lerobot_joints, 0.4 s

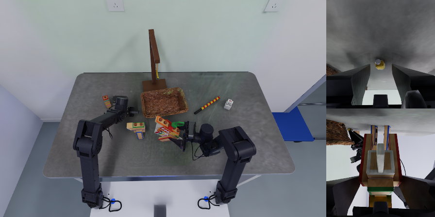R joints 13 110 29 69 -62 -16, 308 -70 110, 23 97 -3, -97 23 -5, 63. L joints -13 119 77 -6 -5 -6, 520 199 22, 64 -6 -77, 9 100 0, 34. Camera -92 -8 955, 56 -2 -83, -3 -100 1
{"right_j1.pos": 12.6, "right_j2.pos": 110.4, "right_j3.pos": 29.0, "right_j4.pos": 69.1, "right_j5.pos": -62.2, "right_j6.pos": -16.0, "right_grip.pos": 72, "left_j1.pos": -13.2, "left_j2.pos": 119.5, "left_j3.pos": 76.9, "left_j4.pos": -5.5, "left_j5.pos": -4.5, "left_j6.pos": -5.9, "left_grip.pos": 39}

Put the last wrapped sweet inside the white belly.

{"right_j1.pos": 12.6, "right_j2.pos": 110.4, "right_j3.pos": 29.0, "right_j4.pos": 69.1, "right_j5.pos": -62.2, "right_j6.pos": -16.0, "right_grip.pos": 25, "left_j1.pos": -13.2, "left_j2.pos": 120.5, "left_j3.pos": 77.4, "left_j4.pos": -4.4, "left_j5.pos": -4.6, "left_j6.pos": -5.9, "left_grip.pos": 0}
